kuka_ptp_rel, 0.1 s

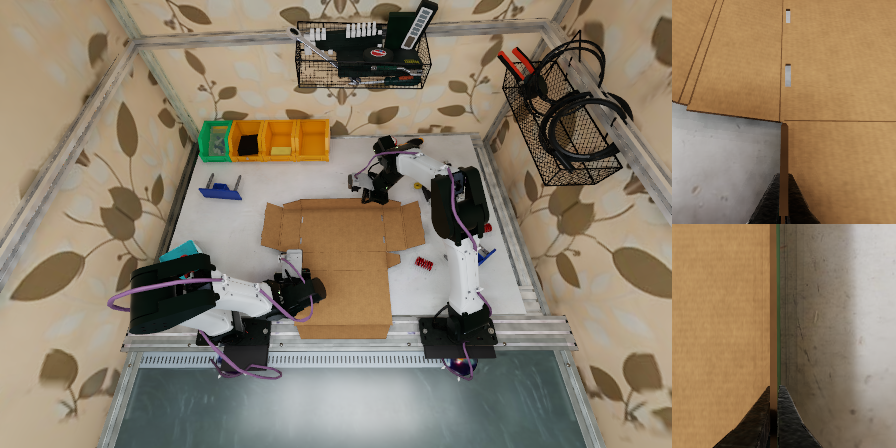R joints 20 130 101 -52 -27 -67, 414 -72 47, -2 48 -88, 100 -1 -2, 3. L joints -72 85 16 4 -51 -60, 193 145 26, 82 1 -57, 0 -100 -1, 2. Camera -114 -4 840, 49 3 -87, 0 -100 -4

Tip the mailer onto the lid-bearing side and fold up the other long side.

R: PTP_REL {A1 -0.43, A2 -1.60, A3 -0.73, A4 1.12, A5 -0.47, A6 -0.22}
R: GRIP(0.0)
L: PTP_REL {A1 1.95, A2 0.22, A3 -0.47, A4 2.82, A5 0.86, A6 2.69}
L: GRIP(0.0)
